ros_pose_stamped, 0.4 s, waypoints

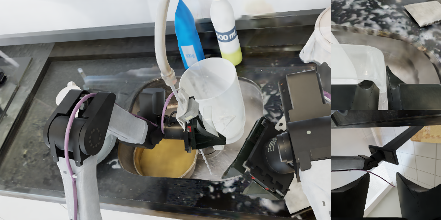R 158 -75 235, 22 63 -75, -27 -70 -66, 44. L 370 26 10, 8 -98 -17, -99 -10 10, 8. Camera -124 -194 847, 53 36 -77, 21 -93 -29
right_pose: {position: {x: 0.1576, y: -0.0748, z: 0.2351}, orientation: {x: -0.920, y: 0.167, z: -0.054, w: 0.351}}
right_gripper: {position: 0.0444}
left_pose: {position: {x: 0.3704, y: 0.0265, z: 0.0105}, orientation: {x: 0.590, y: -0.489, z: 0.451, w: 0.457}}
left_gripper: {position: 0.0084}

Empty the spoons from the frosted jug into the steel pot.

right_pose: {position: {x: 0.1577, y: -0.0748, z: 0.2350}, orientation: {x: -0.920, y: 0.166, z: -0.054, w: 0.351}}
right_gripper: {position: 0.0449}
left_pose: {position: {x: 0.3787, y: 0.0373, z: 0.0796}, orientation: {x: 0.674, y: -0.307, z: 0.413, w: 0.530}}
left_gripper: {position: 0.0000}
